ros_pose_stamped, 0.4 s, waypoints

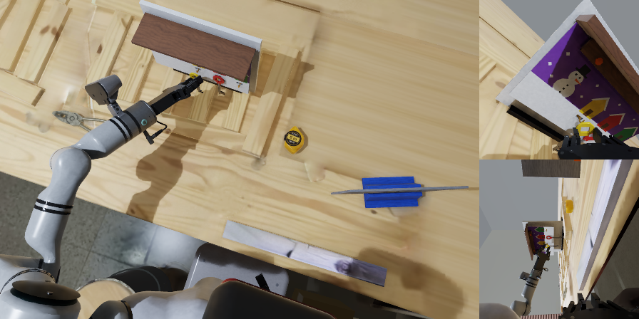R 82 -32 27, 69 72 -6, -3 -4 -100, 17. L 463 263 121, 85 -39 -35, -3 -71 70, 28. Camera 173 51 794, 21 7 -97, 32 -95 0
right_pose: {position: {x: 0.0825, y: -0.0324, z: 0.0266}, orientation: {x: -0.675, y: 0.268, z: -0.258, w: 0.637}}
right_gripper: {position: 0.0171}
left_pose: {position: {x: 0.4628, y: 0.2634, z: 0.1207}, orientation: {x: 0.803, y: 0.172, z: 0.458, w: 0.340}}
left_gripper: {position: 0.0278}

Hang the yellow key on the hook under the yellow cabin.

right_pose: {position: {x: 0.0826, y: -0.0325, z: 0.0269}, orientation: {x: -0.676, y: 0.269, z: -0.258, w: 0.636}}
right_gripper: {position: 0.0187}
left_pose: {position: {x: 0.4678, y: 0.2621, z: 0.1210}, orientation: {x: 0.802, y: 0.173, z: 0.459, w: 0.341}}
left_gripper: {position: 0.0152}
